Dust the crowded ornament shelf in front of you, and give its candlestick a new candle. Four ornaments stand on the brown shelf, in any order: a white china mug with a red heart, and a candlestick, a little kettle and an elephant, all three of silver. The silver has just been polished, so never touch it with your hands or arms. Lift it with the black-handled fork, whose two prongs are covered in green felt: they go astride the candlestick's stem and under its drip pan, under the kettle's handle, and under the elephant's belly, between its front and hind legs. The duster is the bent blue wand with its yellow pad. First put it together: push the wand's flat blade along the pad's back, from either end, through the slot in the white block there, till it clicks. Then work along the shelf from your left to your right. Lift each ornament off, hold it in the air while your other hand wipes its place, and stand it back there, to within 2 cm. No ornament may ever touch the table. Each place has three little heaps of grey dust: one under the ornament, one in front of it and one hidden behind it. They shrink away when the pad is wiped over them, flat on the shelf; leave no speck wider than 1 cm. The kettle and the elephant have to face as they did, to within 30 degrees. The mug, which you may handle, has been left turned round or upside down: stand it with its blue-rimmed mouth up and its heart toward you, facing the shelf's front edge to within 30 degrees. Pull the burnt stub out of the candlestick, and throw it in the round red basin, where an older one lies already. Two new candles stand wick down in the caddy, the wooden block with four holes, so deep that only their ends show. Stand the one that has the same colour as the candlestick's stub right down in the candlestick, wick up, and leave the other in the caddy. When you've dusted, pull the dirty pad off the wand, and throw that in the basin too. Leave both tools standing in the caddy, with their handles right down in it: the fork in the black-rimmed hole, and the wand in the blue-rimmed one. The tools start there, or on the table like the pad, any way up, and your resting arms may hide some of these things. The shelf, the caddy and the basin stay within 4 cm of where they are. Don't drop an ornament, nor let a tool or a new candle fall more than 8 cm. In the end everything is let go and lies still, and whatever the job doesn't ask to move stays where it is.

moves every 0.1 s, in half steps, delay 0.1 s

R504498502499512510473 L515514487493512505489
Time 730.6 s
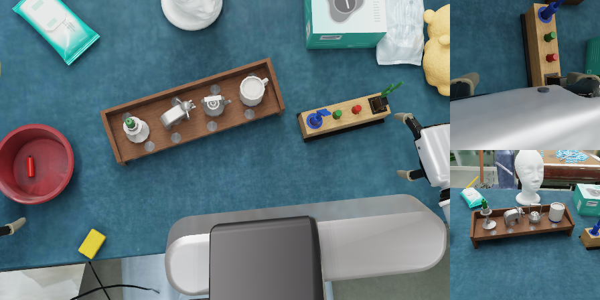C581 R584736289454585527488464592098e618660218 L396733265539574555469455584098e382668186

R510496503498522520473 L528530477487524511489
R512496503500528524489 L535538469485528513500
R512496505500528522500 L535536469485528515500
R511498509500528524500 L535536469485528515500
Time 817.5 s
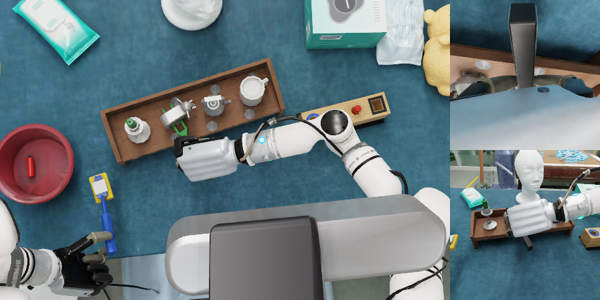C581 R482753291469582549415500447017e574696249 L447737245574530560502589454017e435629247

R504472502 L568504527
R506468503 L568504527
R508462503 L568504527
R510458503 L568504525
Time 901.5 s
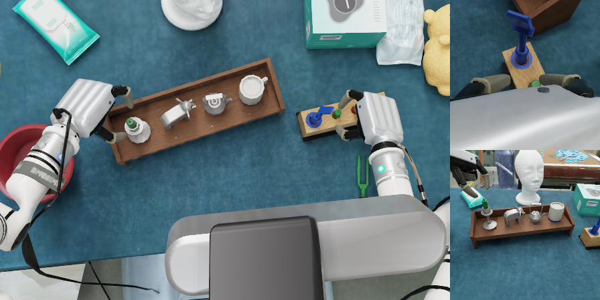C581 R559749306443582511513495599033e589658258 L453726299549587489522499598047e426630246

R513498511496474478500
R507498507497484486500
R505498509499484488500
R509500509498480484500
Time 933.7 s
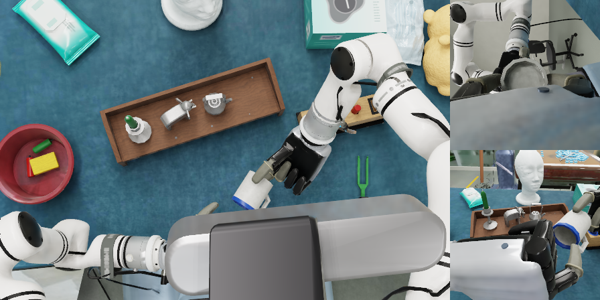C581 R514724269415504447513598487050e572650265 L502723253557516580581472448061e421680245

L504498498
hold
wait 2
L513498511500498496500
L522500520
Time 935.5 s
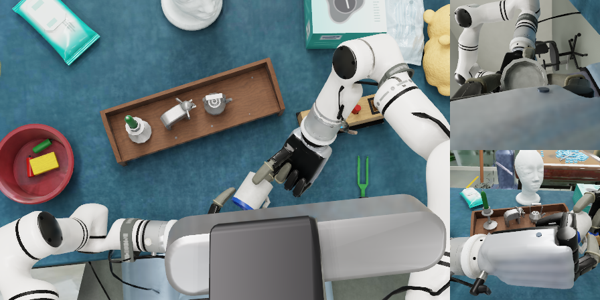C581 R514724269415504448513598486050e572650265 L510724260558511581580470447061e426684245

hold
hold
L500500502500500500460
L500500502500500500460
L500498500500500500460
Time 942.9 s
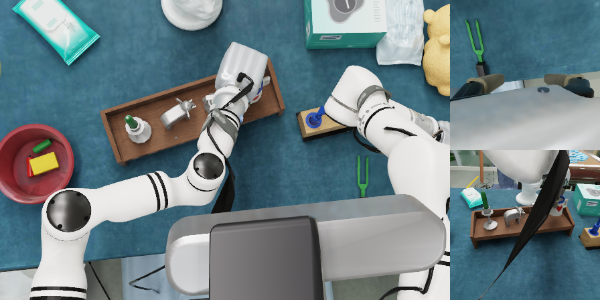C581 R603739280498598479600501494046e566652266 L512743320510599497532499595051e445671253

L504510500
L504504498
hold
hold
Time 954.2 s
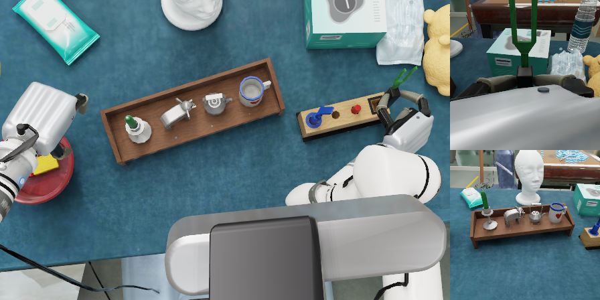C581 R582735313478528594598502522016e560668266 L435706291510599497532500595062e387630201

R502512504506498499490
R502516502506498501490
R502518502506498501490
R502518502
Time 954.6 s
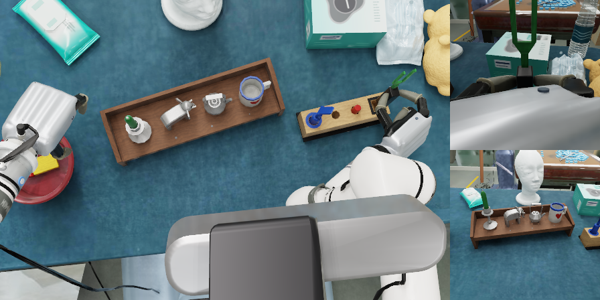C581 R582737314477523595597501523016e559673265 L435706291510599497532500595062e387630201

R502518502504500500490
R500510502
R500506500
hold
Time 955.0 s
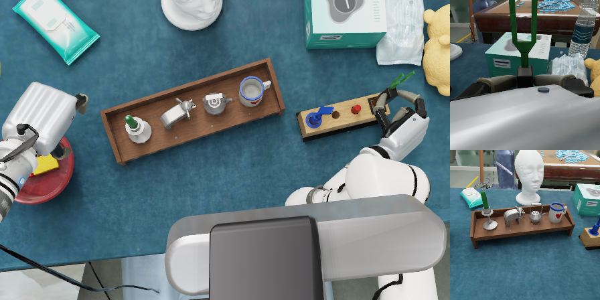C581 R582739315477521595597501523016e559676264 L435706291510599497532500595062e387630201

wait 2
R500508498
R500514498
R500516498498500504490
R500510498
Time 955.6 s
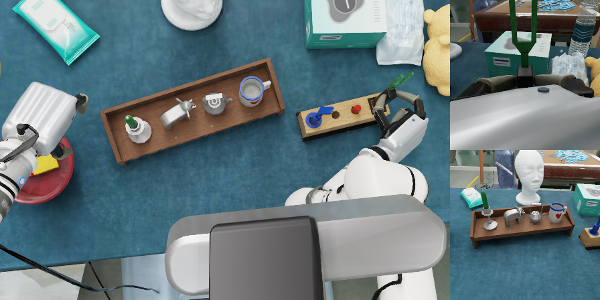C581 R582741314477521595597502523016e559677263 L435706291510599497532500595062e387630201

hold
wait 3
R500504500
R500508500
R500512500
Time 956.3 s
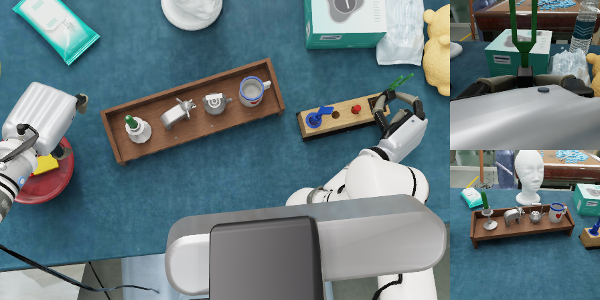C581 R582742314477521595597503523016e559677263 L435706291510599497532500595062e387630201

R500514500
R500514500
R500516498
R500512498
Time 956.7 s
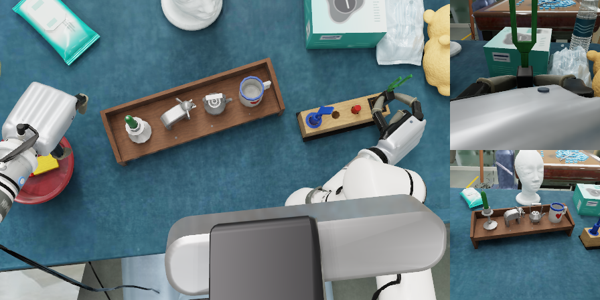C581 R582745314477521595597503523016e559679262 L435706291510599497532500595062e387630201

R500510500
R498512500
R498512500
R500512500
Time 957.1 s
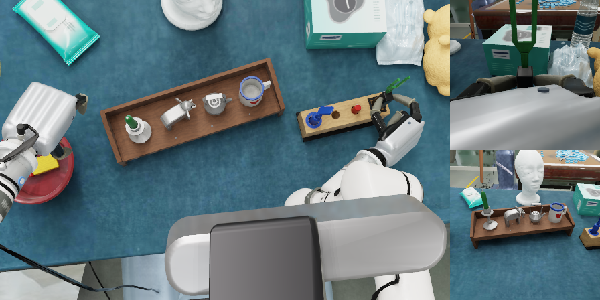C581 R582746314477521595597503523016e558681262 L435706291510599497532500595062e387630201

R500514500
R500514498
R500512498
R498514500
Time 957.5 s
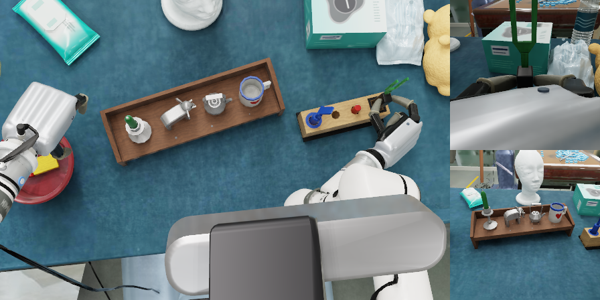C581 R582748314477521595597503523016e558683261 L435706291510599497532500595062e387630201

R498514500
R500514500
R500514500
R500512500
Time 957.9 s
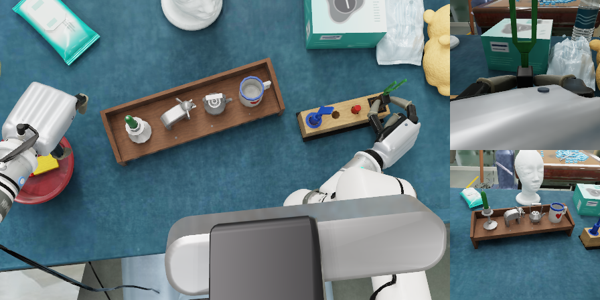C581 R582751314477521595597503523016e558685260 L435706291510599497532500595062e387630201

R498512498
R498514498
R500514500
R500514500
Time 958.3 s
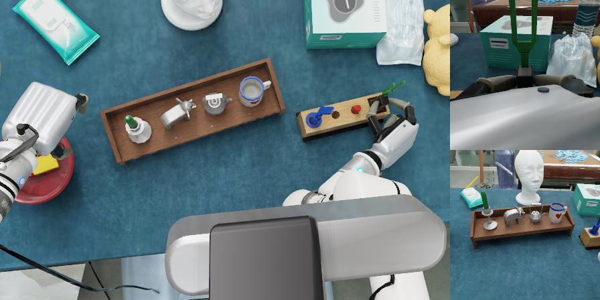C581 R582754314477521595597503523016e557687259 L435706291510599497532500595062e387630201

R500514500
R498514498
R498508500
R498506500e509508495
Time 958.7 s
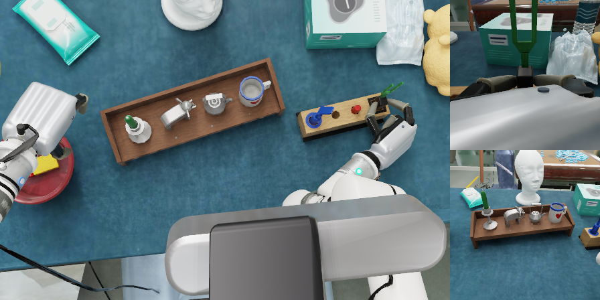C581 R582755314477521595597502523016e557689258 L435706291510599497532500595062e387630201

R500506498e508506497
R500504498
R498506498
R498506498
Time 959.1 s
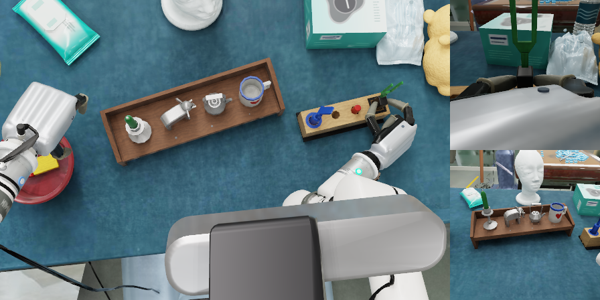C581 R582755315477521595597502523016e558689257 L435706291510599497532500595062e387630201

R500504498
R500504498
R498504498498500500528
R498504498498500500528
R500504498498500500518
R500498502502500500505
hold
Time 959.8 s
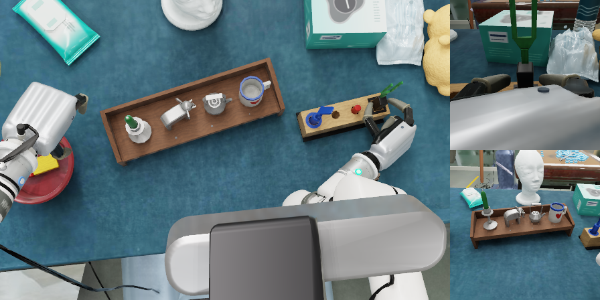C581 R582756314477522595597503523033e557689257 L435706291510599497532500595062e387630201

hold
hold
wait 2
R504478482
R507456465
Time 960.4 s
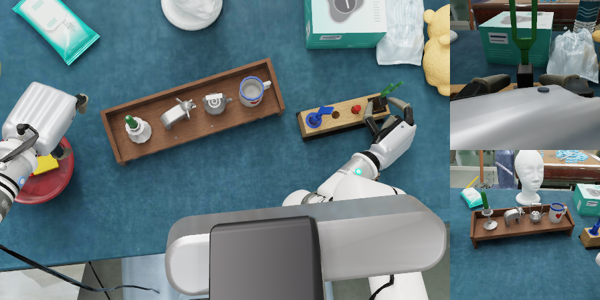C581 R582755313477521595597503523033e559688258 L435706291510599497532500595062e387630201

R514438463
R513432465
R515426469
R515426471
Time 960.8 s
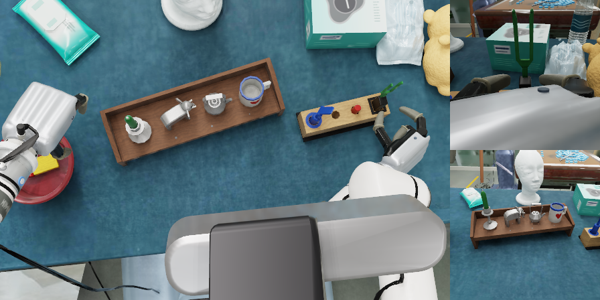C581 R585742305477521595597503523033e563681262 L435706291510599497532500595062e387630201

R509454485
R502486496
hold
hold
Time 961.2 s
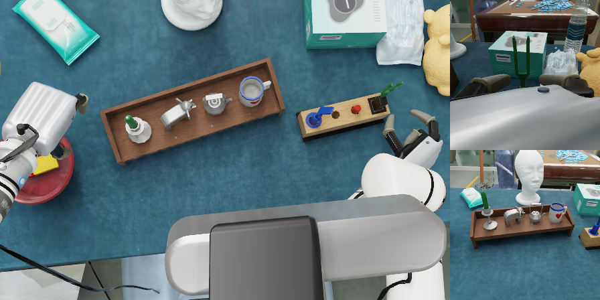C581 R586736303477521595597502523033e565676263 L435706291510599497532500595062e387630201

hold
hold
hold
hold
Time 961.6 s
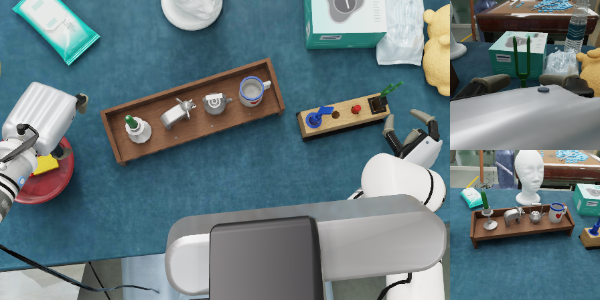C581 R586736303477521595597503523033e565676263 L435706291510599497532500595062e387630201

hold
hold
hold
hold
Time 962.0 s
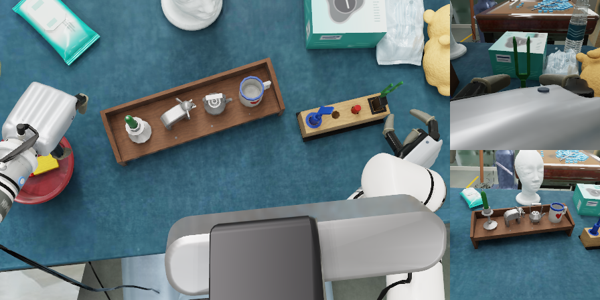C581 R586736303477521595597503523033e565676263 L435706291510599497532500595062e387630201

hold
hold
hold
hold
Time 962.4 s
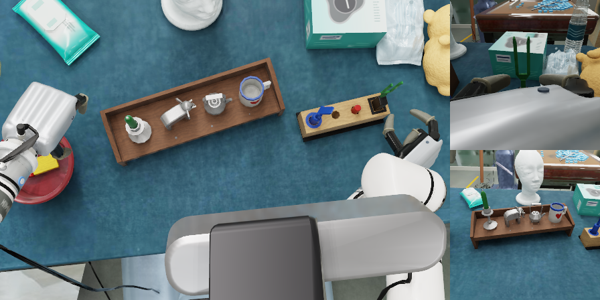C581 R586736303477521595597503523033e565676263 L435706291510599497532500595062e387630201

done
